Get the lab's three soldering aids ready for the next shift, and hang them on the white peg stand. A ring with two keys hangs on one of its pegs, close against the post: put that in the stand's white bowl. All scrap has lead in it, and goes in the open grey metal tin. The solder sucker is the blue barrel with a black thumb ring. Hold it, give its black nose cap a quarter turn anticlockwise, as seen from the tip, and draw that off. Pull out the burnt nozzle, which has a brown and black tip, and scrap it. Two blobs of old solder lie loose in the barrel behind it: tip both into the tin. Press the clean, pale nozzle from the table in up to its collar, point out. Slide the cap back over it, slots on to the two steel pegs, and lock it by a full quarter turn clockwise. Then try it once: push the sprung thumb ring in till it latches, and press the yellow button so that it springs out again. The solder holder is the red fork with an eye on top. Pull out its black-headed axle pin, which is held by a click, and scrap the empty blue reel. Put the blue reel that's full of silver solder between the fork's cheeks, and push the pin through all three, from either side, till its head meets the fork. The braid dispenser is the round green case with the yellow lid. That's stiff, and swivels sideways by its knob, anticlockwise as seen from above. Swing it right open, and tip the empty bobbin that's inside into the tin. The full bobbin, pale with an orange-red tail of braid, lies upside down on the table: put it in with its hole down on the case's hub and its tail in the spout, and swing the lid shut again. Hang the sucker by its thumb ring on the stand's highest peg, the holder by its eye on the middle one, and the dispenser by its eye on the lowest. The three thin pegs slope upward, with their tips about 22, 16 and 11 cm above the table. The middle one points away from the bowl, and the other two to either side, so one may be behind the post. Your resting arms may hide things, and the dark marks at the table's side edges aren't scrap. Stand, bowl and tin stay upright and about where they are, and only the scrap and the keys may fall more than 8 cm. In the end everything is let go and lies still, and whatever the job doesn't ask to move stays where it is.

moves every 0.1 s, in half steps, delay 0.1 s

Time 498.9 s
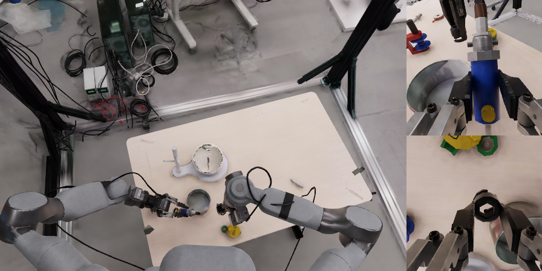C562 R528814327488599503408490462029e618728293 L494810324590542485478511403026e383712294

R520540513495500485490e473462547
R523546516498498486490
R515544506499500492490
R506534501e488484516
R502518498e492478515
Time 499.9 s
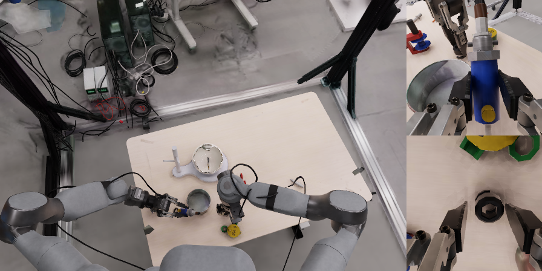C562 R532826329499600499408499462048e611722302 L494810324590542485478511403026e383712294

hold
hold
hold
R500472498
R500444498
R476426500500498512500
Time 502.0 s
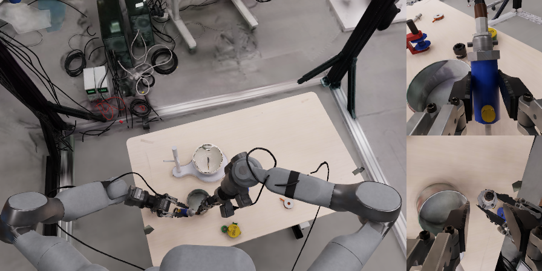C562 R505791322452586484424450459039e618696301 L494810324590542485478511403026e383712294

R498502498e491468510
R505502503
hold
hold
hold
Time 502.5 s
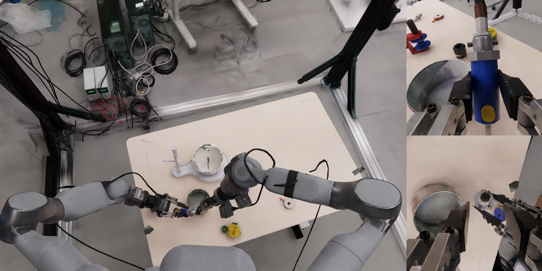C562 R504791322451586484424449459039e617694303 L494810324590542485478511403026e383712294

R487518496
R476536492
R477540486
R484532490e477492520
R493516495500500500461e484482515
R504506501500500498461
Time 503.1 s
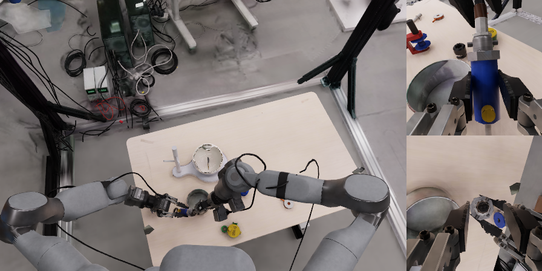C562 R500798320451586484425449459033e613695306 L494810324590542485478511403026e383712294

R502500500500500500473
R500500500500500500488
R500500498500500500488
R500500498500500500488
R508492497
R513484494
R523474490
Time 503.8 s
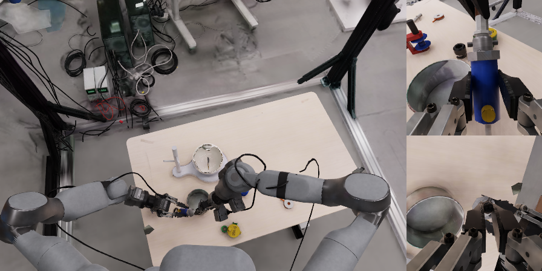C562 R501797320451586484424449459012e614692306 L495810324590542485478511403026e383712294

R526468488e515454483
R523472494498508498490e510446486
R522478500497516494490
R517492505497524492490
R510498509495530493490
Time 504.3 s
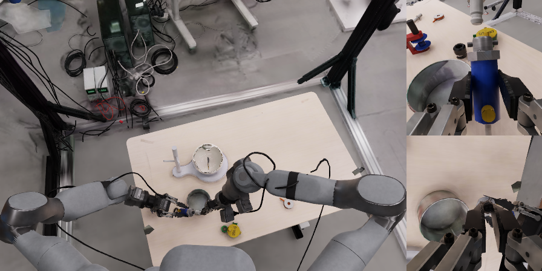C562 R506791319452587487420450467012e616685302 L495810324590542485478511403026e383712294

R508502509492532491490
R506504513494534491490
R500506514494534491490
R498510511492532491490
R494514515494532491490
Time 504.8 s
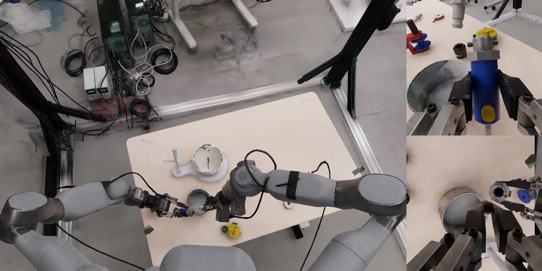C562 R508792323456590497410456497012e616683303 L495810324590542485478511403026e383712294

R493516519494534491490
R489522520493534493490
R488526526493534493490
R486528527492534491490
R485526529492532491490
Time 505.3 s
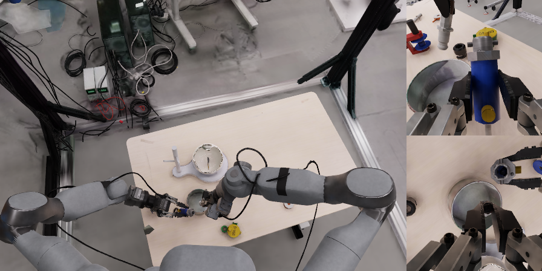C562 R506797329464593504411464528012e610685308 L495810324590542485478511403026e383712294

R486526529492532491490
R489526532494534491490e471534523
R488530526495530493490e473538521
R487534520493526495490
R494542511495514497490
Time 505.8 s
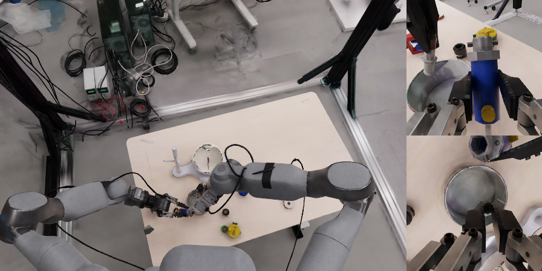C562 R503804336473596508421473555012e602691314 L495810324590542485478511403026e383712294

R497544505
R502542500
R502524498
R500518498
R498520500
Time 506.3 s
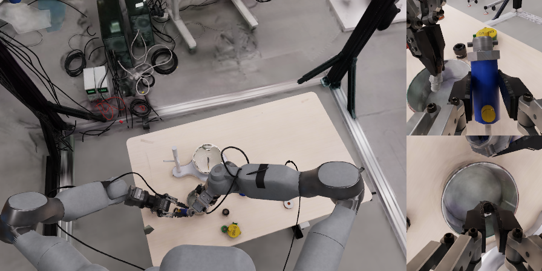C562 R502812338474596508423474558012e599696316 L495810324590542485478511403026e383712294

R500522498
R500520498
R500518498
R500518498
R500518498
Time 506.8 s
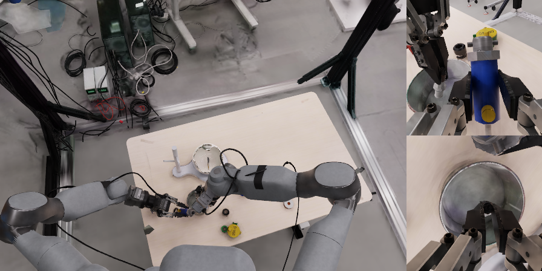C562 R502816338474596508423474558012e598698316 L495810324590542485478511403026e383712294

R500514498
R500508498500502498521e502514498
R500504498500502500521e502512498
R498502498500500502517
R500502498500500500506
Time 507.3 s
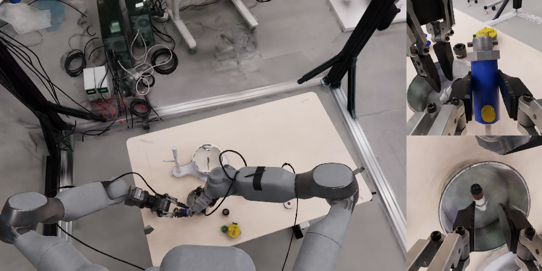C562 R502818338475596509423474559031e598700316 L495810324590542485478511403026e383712294

hold
hold
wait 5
R502470502 L481490517515504506490
R504440501 L463478534530508511490
R499450508 L477476534521502505490
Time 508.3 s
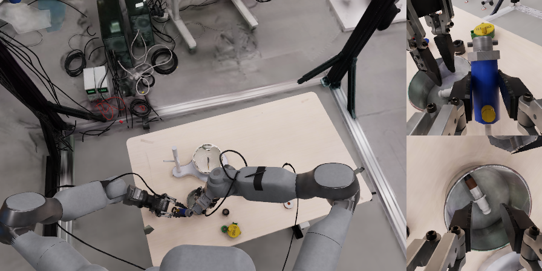C562 R503816337475597508423476559032e599699316 L491810325588546485475517405026e382711293

R525470516500514498500 L499480531519504503490e489500484
R554478519495526495500 L503488530523508506490e492504487
R551476524497522496500 L506482534521506505490
R550478522497520496500 L511486531521506507490
R560480522497526494500 L514490536526508508490
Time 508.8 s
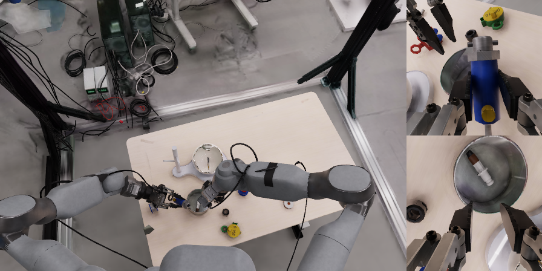C562 R513808340480598509433480571032e606694311 L489807334583555491468535412026e380709290

R559482525497524494500e536500474 L516486534523508504490
R556484521497522496500e534502474 L518492534521508507490
R562488522497526496500 L518500534524510508490e508510509
R562490518495526495500 L521496531521510507490e507514507
R562490520497524494500 L521502529521508505490
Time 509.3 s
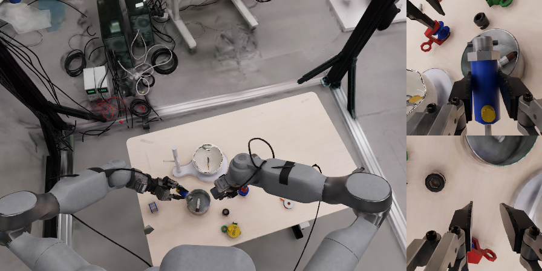C562 R529805345487599509450486585032e614693305 L492807343578563497457549424026e382708293

R569492523497526494500 L519508529523510506490
R566492521497526494500 L518510525521508507490
R566496521497526494500 L514504522521508507490
R570498519497526494500 L513500518522510509490
R568500519497524494500 L515496516522508509490
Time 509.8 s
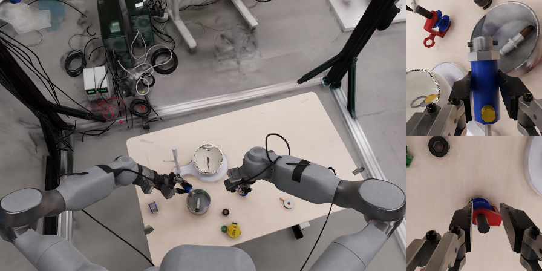C562 R543804349493599508468490594032e620692300 L495810349573568504448559438026e383710295

R566502519497524494500 L514490510522508509490
R570506521497526494500 L510486500522508509490
R570506519497526494500 L508484501522508509490
R570508519497526492500 L508484499522508509490
R572512519497526492500 L510486498522508509490
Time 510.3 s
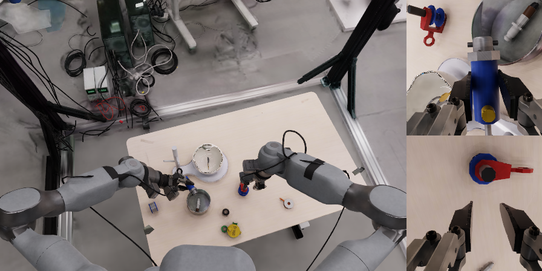C562 R562805353501600505491495599032e624692295 L496809352566573514438565456026e383708295

R570512517497526494500 L510486496519508507490
R571516515495526495505 L510488496521510507490
R572520517495526493505e500496500 L508488499524510508490
R570520517497526492500e498494502 L509490494522508509490e494506491
R570518521497526492500 L509490494521508507490e494508491
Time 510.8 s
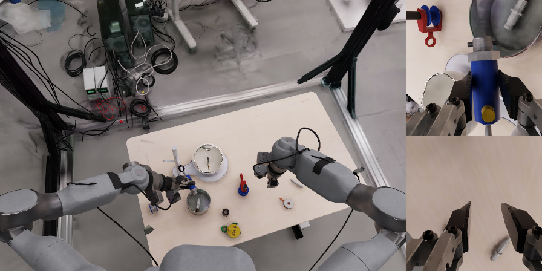C562 R577809356506600501511499599036e625692294 L497807352562575524430566474026e382707294

R571518523497526494500 L511492492521510507490
R568520521497526494500 L511492492521510507490
R568524517497526492500e481480521 L511494490521510505490
R571524523498526490500e474478529 L509494490521510507490
R571518525498524490500 L507498491519510507490
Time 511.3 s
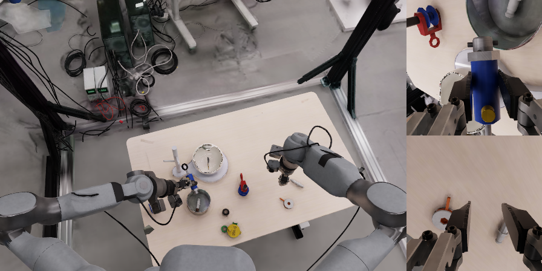C562 R593815360510599495534501594036e623692297 L499805352559573535424565494026e381707292

R573522524497526492500 L510498488519510505490
R571526527497526492500 L511498490521510505490
R568528521497526492500e472508527 L510500486521510505490
R538514512499514494500e477494520 L510502486525512506490
R522500509 L512502484530514507490
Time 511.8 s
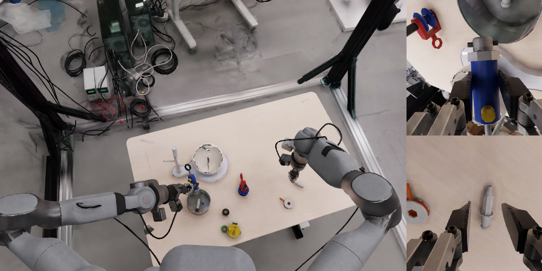C562 R608821365515598489553501585036e617692303 L500804352558568545420559515026e381708292

R503496506 L513506480530516507490
R501496506 L513508478530516507490
R503496504e486478511 L509510478530516507490e501522494
R503498504e482474513 L511512478530516507490e501524494
R509496505 L509514478532516507490
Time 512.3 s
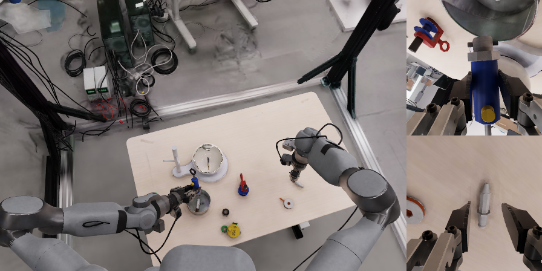C562 R609821366516598490553500585036e615690305 L503804349561555557421542545026e382712292

L507516479532516507490
L500516486515508504490
Re487484508 L499512492
Re487484508
R502496502
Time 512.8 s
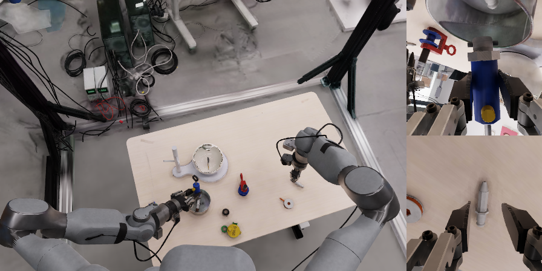C562 R609821366516598490553500585036e613688306 L504806346564549559424533555026e383714292

L522482511492506499490
L544464521484510499490
L537458530493506497490
Re480480513 L543468525491508497490
Re474476516 L556482517482512499490
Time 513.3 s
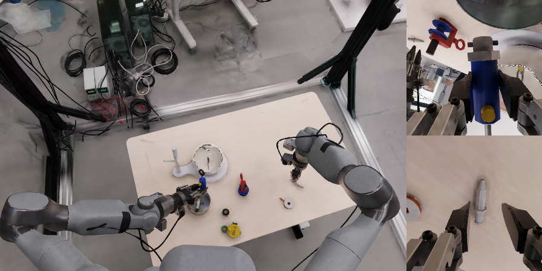C562 R609821366515598490554500584036e612687306 L510802349567554551427539556026e385712296

R506498501 L562468530485512496490
L561474524485512496490
L566482518483512497490
Re474478516 L567480515483512497490e541508538
Re469476519 L567484513483512497490e543512538
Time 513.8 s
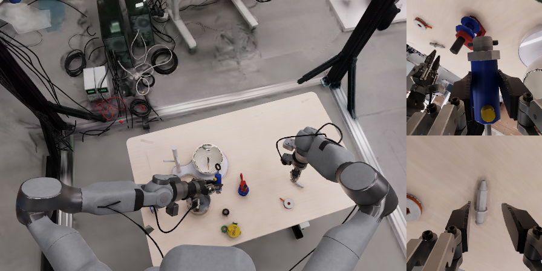C562 R609821365515598490553501585036e610685308 L526798351574560532434551556026e394710306

R509496503 L569488511483510497490
L568494507481510497490
L568496509481512497490
Re472480515 L569500513481512497490
Re466478518 L565500512483510497490
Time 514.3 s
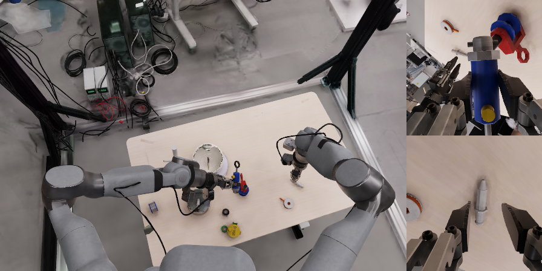C562 R608822366515598490554501584036e606682310 L546797351578561510443564551026e409713317

R506496501 L561508516481510495490
L556514517481510495490
L546518523483506497490
Re472486513 L527512516489502498490
Re468484515 L517512517492502499490
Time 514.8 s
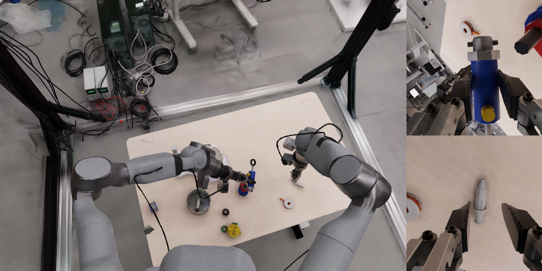C562 R609821366516598490553500585036e603680312 L559799353581559496449573546026e423716323

R504498501 L515514516489506498490
L515514520491504497490
L509516519494502499490e536490512
L508512513494502499490e535484513
Re474488512 L506510513496502501490
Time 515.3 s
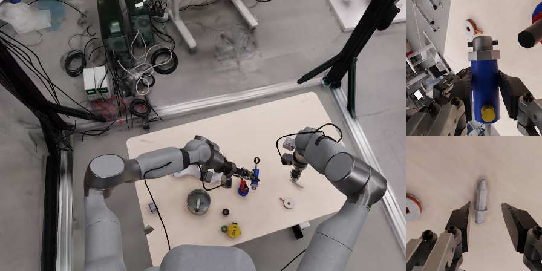C562 R609821365516598490553500585036e600679313 L563801356582556488453578542026e432718326

Re472488513 L507508515496502501490
R506496501 L508508511496504499490
L508510509496502499490
L501510506e519490505
L500504500e511486506
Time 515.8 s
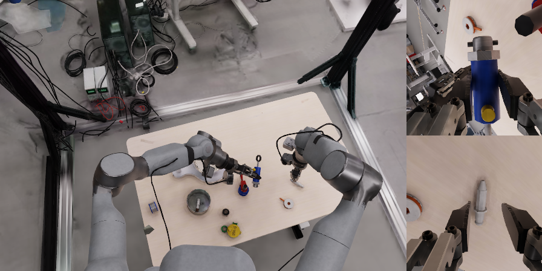C562 R609821366516598490553500585036e597678315 L565803359582555485454579540026e438718327

hold
L500498502
hold
hold
hold
